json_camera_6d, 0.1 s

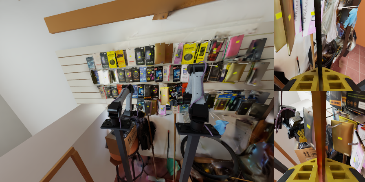R 320 118 819, -82 16 55, 53 -15 84, 5. L 92 257 897, 96 10 26, 25 11 -96, 2. Camera 694, -8 -93 -37
{"right": {"position": [0.320, 0.118, 0.819], "rotation": [-0.210, -0.977, -0.037, 0.528, -0.145, 0.836], "gripper": 0.005}, "left": {"position": [0.092, 0.257, 0.897], "rotation": [0.127, -0.989, -0.077, 0.245, 0.106, -0.964], "gripper": 0.002}}

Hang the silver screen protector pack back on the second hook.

{"right": {"position": [0.307, 0.140, 0.830], "rotation": [-0.179, -0.979, -0.094, 0.505, -0.174, 0.845], "gripper": 0.000}, "left": {"position": [0.075, 0.288, 0.930], "rotation": [0.094, -0.986, -0.135, 0.178, 0.150, -0.973], "gripper": 0.000}}
